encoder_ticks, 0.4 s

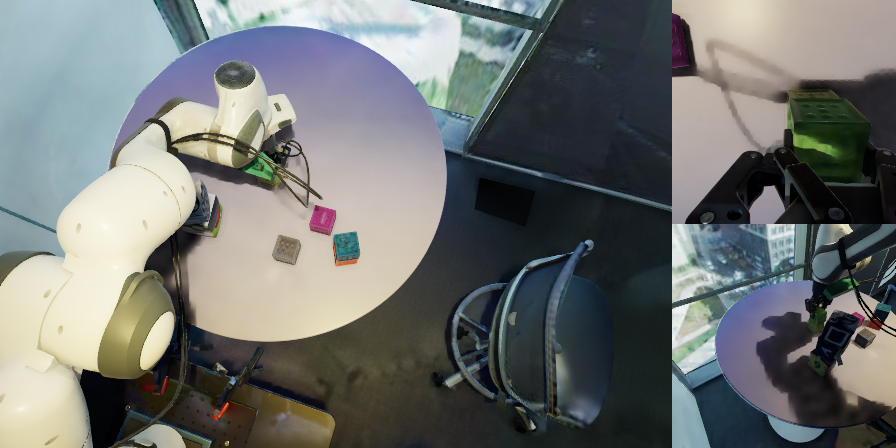R joints -1 44 1 -88 -1 131 3, 709 0 88, -1 0 -100, 3 100 0, 55. Camera 321 -304 1051, 28 9 -95, 30 -95 0
2036,2547,2064,1052,2034,3536,2087,55

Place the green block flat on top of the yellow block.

2035,2560,2064,1068,2034,3533,2086,22
